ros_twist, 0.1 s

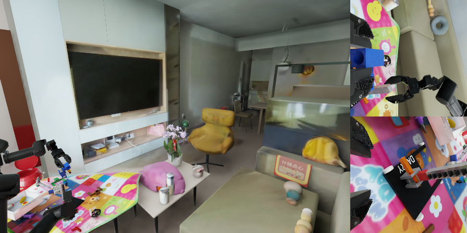R 302 -137 67, 28 70 -66, 87 -48 -14, 56. L 477 79 319, -15 -88 -45, -94 27 -23, 32. Camera -243 -1218 1021, 89 39 -24, 41 -91 0

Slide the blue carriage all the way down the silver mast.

right_twist: {linear: {x: 0.005, y: 0.022, z: 0.105}, angular: {x: 0.68, y: 0.00, z: 0.02}}
right_gripper: {position: 0.055}
left_twist: {linear: {x: -0.045, y: -0.030, z: 0.080}, angular: {x: -0.57, y: 0.39, z: 0.18}}
left_gripper: {position: 0.000}
